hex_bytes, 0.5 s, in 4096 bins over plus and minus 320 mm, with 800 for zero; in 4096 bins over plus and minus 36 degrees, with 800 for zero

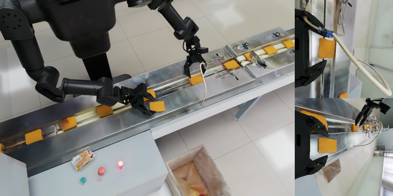R 51 1028 572, 76 64 8, 10 0 -100, 82. L 330 1054 796, 19 74 -65, -91 -10 -39, 95. Camera 1087, 0 85 52, 100 0 0

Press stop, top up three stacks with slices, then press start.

7F87EE82E8017FE7FD22D7FF8058497FC80880F000
